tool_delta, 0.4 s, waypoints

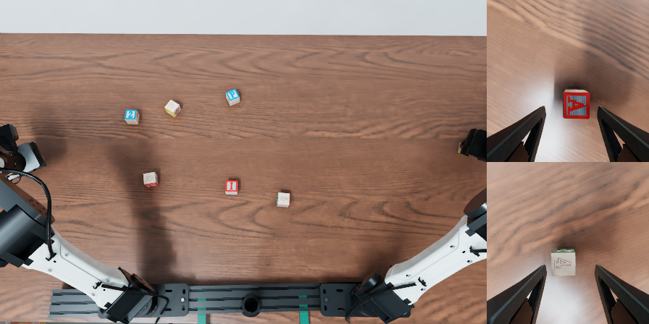R 613 851 347, 14 91 38, 92 1 -38, 64. L -563 854 308, -18 92 34, 88 0 47, 65. Camera 892, 0 94 34, 100 0 0

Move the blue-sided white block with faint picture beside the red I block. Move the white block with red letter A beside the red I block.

R503493519501500500499 L504504518498501502495
